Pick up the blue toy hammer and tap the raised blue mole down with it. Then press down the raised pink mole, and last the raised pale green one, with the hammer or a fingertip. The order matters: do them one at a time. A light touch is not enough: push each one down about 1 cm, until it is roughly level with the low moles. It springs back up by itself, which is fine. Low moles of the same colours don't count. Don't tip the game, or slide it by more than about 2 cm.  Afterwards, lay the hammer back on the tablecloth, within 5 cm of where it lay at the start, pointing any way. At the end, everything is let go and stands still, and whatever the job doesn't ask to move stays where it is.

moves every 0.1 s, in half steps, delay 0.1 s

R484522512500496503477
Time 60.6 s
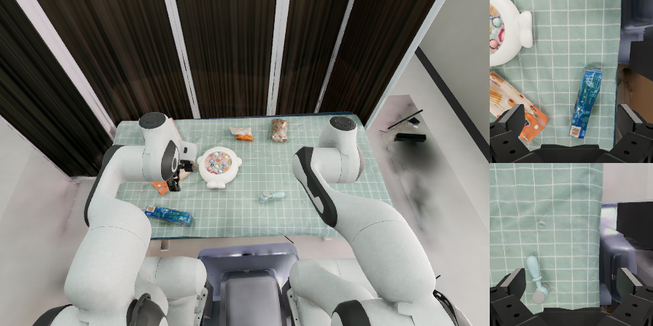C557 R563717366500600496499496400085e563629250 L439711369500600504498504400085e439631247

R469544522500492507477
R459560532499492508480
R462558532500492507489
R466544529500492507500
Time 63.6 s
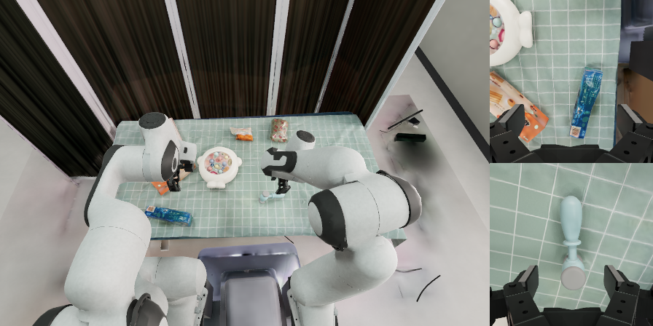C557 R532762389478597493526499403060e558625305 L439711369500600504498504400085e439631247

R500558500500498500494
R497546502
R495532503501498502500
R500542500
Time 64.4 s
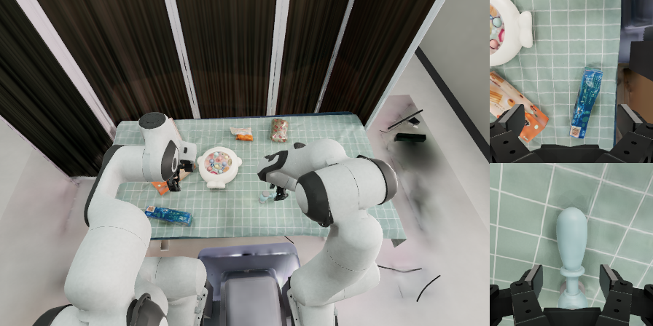C557 R532779388478597493527499404054e554630319 L439711369500600504498504400085e439631247

R501518502
R500516503
R500514503
R498514501
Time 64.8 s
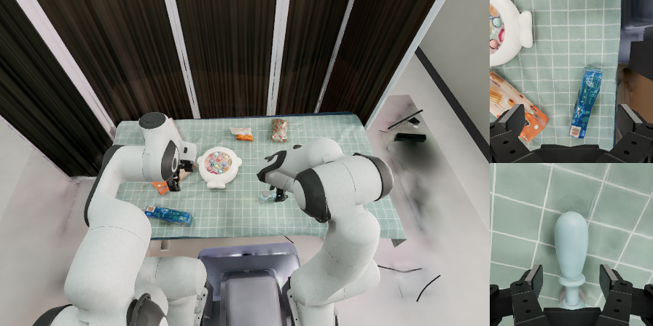C557 R532782389478597493527499404054e554632321 L439711369500600504498504400085e439631247

R500510500
R501504502500498500460
R501500502500498500460
R500500500500500500460
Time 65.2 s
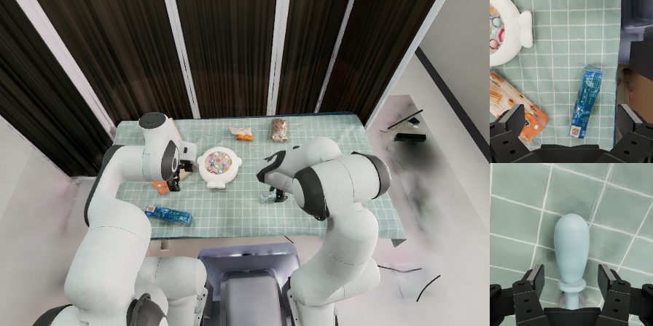C557 R532784389478597493528499404042e553632322 L439711369500600504498504400085e439631247

R500500500500500500460
R500500500500500500467
R500500500500500500475
R500500500500500500475
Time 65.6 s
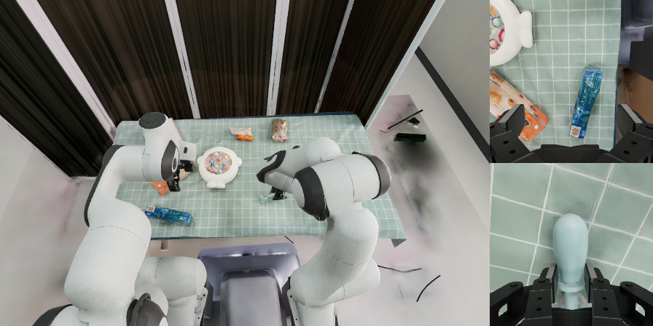C557 R532784389478597493528499404025e554632321 L439711369500600504498504400085e439631247

R500500500500500500475
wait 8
R500472500
R500446500
R497406500
R496392501
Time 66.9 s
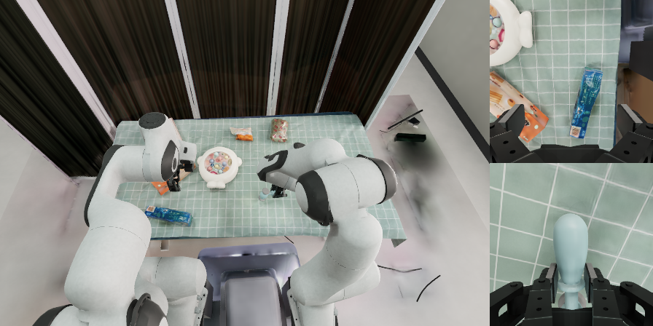C557 R531776389478597493528500404025e555630317 L439711369500600504498504400085e439631247

R476400517
R457412536
R445452547
R445480547
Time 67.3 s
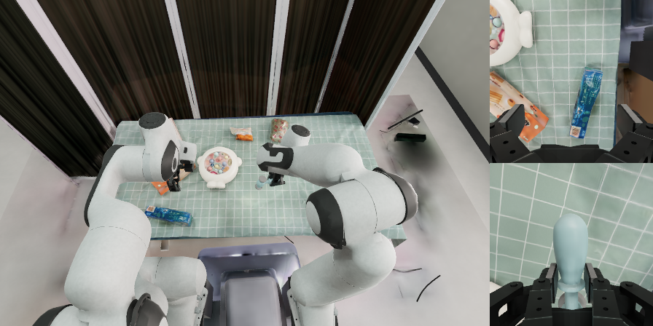C557 R524755396478597493528500404025e557625306 L439711369500600504498504400085e439631247

R448498544
R466496532
R465492530
R458498535
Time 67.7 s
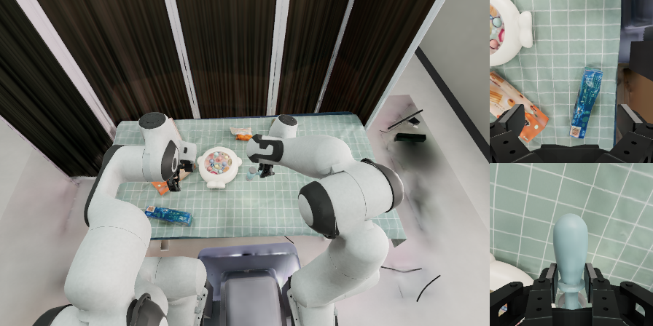C557 R516754403478597493528500404025e554628313 L439711369500600504498504400085e439631247

R442504549
R460504533
R468500530
R459496536
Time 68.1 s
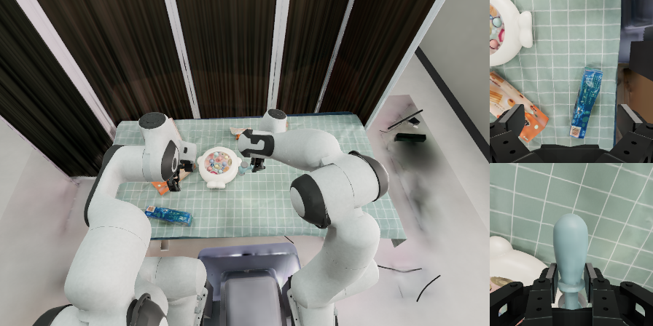C557 R507755410478597493528499404025e551631319 L439711369500600504498504400085e439631247

R440500550
R460504533
R468500530
R459496536
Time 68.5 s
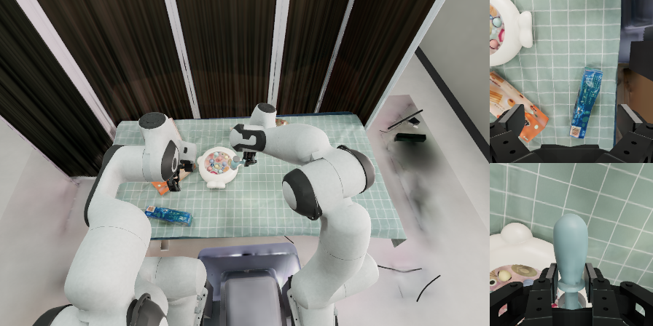C557 R498756418478597493528499404025e547635326 L439711369500600504498504400085e439631247

R445498547
R460506533
R476500525
R476496522
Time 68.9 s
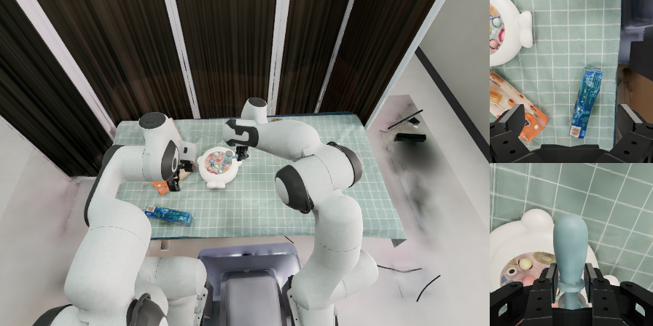C557 R490756426478597493528499404025e544640331 L439711369500600504498504400085e439631247

R472498523
R476502517
R485500513
R488496511
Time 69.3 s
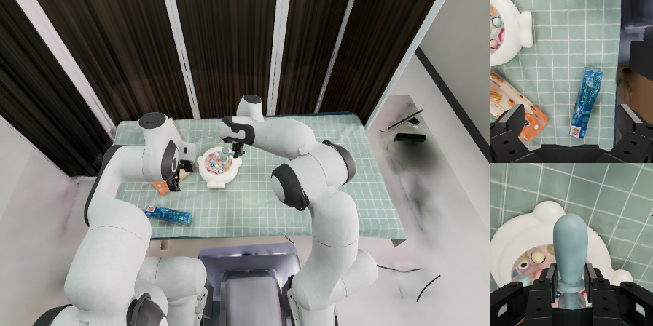C557 R485756430478597493528499404025e542643335 L439711369500600504498504400085e439631247

R487498509
R486502508
R486500508
R487498509
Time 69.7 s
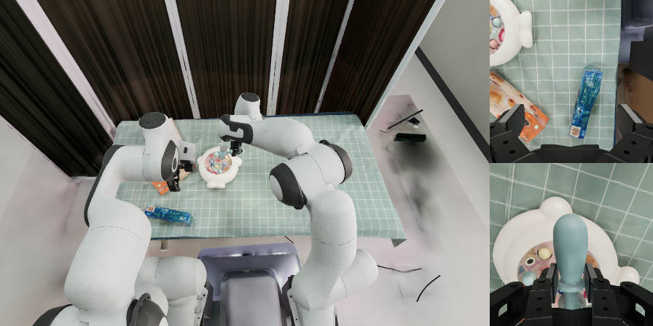C557 R483756432478597493528499404025e541645336 L439711369500600504498504400085e439631247

R492498506
R496500501
hold
hold
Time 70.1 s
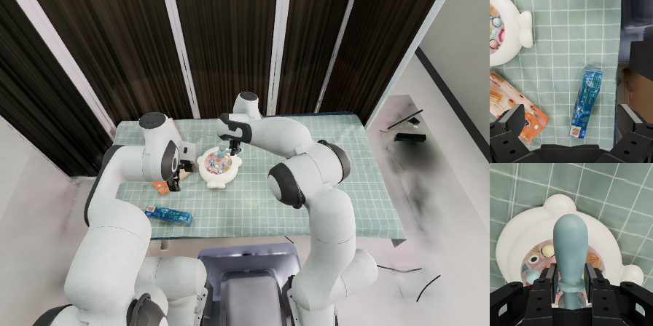C557 R482756433478597493528499404025e540646337 L439711369500600504498504400085e439631247

hold
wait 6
R508512501504500485490
R516526501507500473490
R507538500510500469490
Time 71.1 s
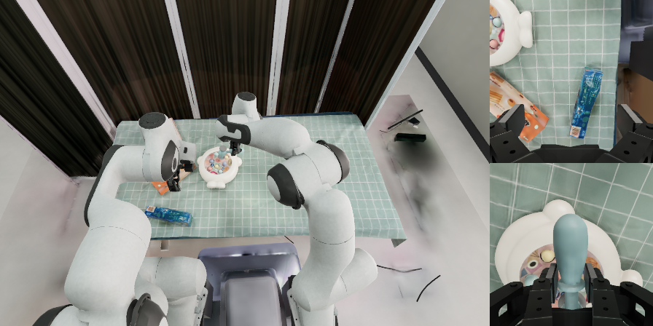C557 R484758432488599495528499404025e538647336 L439711369500600504498504400085e439631247

R500540500509500471490
R505536504507500483490
R502532503
R503528505
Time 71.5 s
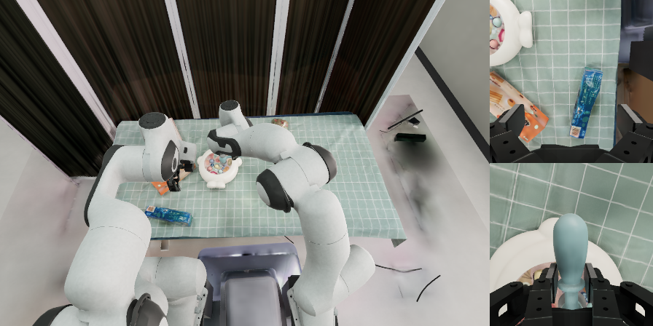C557 R484764432501600499528499404025e532649336 L439711369500600504498504400085e439631247

R502526503
R496514501
R496506501
R496486501
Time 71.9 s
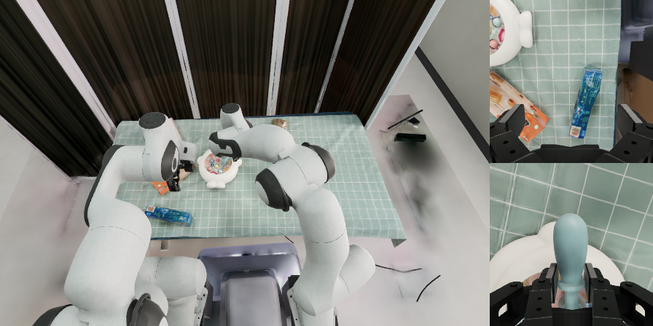C557 R485768433501600500528499404025e532650337 L439711369500600504498504400085e439631247

R496466501
R484458516
R475466527
R468498535
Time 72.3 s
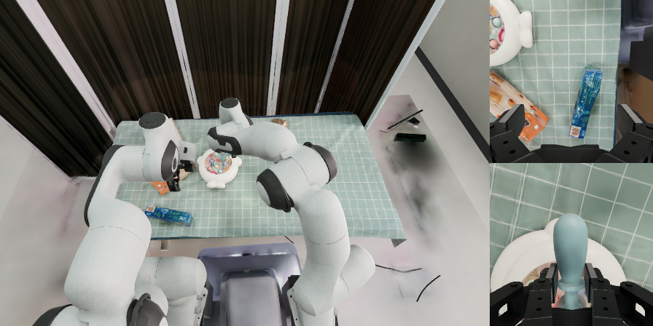C557 R482760436500600500528500404025e532651337 L439711369500600504498504400085e439631247

R472520533
R484532519
R495534506
R500530500
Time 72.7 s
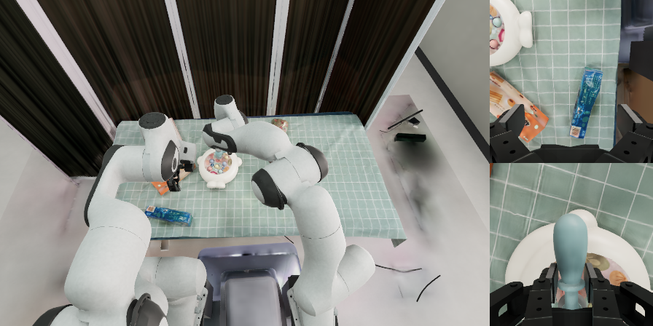C557 R478765439501600499528499404025e529656341 L439711369500600504498504400085e439631247

R498526501
R498514501
R498504501
R497484502
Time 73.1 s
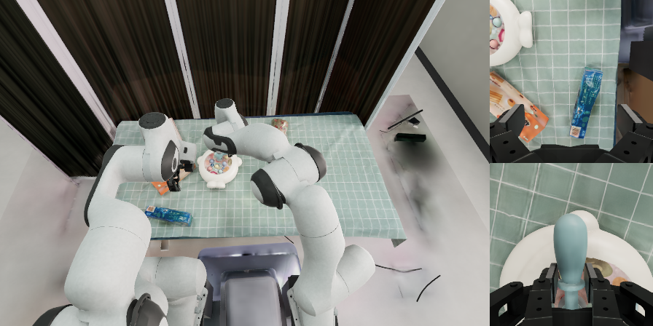C557 R479768440501600500528499404025e529657342 L439711369500600504498504400085e439631247

R497464502
R487458516
R479466532
R473498541
